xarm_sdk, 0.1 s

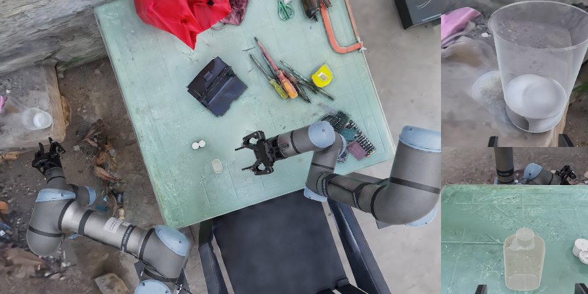R 315 29 122, 0 82 -58, 100 -1 0, 64. L 636 804 -361, 83 14 -53, 17 -99 0, 46. Camera 382 38 1694, -1 3 -100, -32 -95 -2
right.set_servo_cartesian([314.9, 28.6, 121.5, -179.8, -54.7, 89.5])
right.set_gripper_position(625)
left.set_servo_cartesian([636.0, 803.5, -361.5, -179.8, -57.8, 9.6])
left.set_gripper_position(444)

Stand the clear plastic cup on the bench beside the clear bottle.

right.set_servo_cartesian([314.9, 28.5, 121.4, -179.9, -54.8, 89.6])
right.set_gripper_position(620)
left.set_servo_cartesian([650.0, 799.8, -368.5, -179.9, -57.7, 9.8])
left.set_gripper_position(826)
